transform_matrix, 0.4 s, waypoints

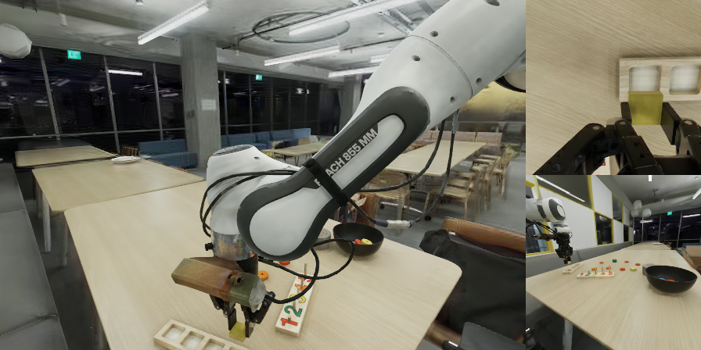R 503 311 82, -1 -1 -100, 93 36 -1, 30. Camera 180 566 482, 69 -68 -24, -70 -71 -1
matrix: -0.362 0.932 -0.008 0.503 0.932 0.362 -0.011 0.311 -0.008 -0.012 -1.000 0.082; gripper: 0.030

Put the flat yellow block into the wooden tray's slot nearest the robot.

matrix: -0.365 0.931 0.002 0.507 0.931 0.365 0.001 0.322 0.000 0.003 -1.000 0.053; gripper: 0.000
